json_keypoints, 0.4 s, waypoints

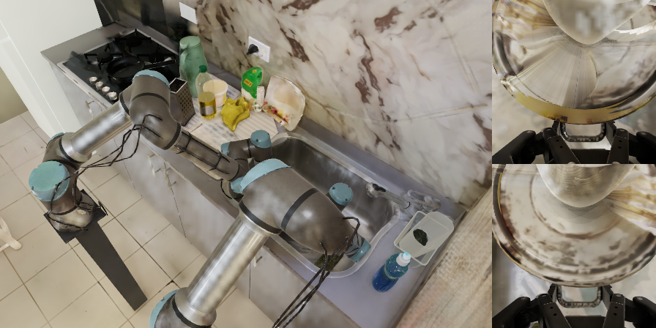R 637 -255 86, 1 17 -99, 100 -3 0, 65. L 642 1 84, -1 -17 -99, -100 3 0, 65. Camera -42 -522 1297, 47 44 -77, 69 -72 0
{"right": {"points": [636.1, -275.7, 204.3, 594.6, -253.9, 86.0, 679.5, -256.4, 86.2]}, "left": {"points": [643.0, 21.4, 202.2, 599.7, 1.9, 84.1, 684.7, -0.4, 84.0]}}

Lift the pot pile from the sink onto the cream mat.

{"right": {"points": [635.3, -276.0, 219.1, 612.8, -254.6, 101.0, 658.0, -255.6, 100.9]}, "left": {"points": [642.6, 21.1, 217.4, 619.5, 1.1, 99.3, 664.3, 0.2, 99.1]}}
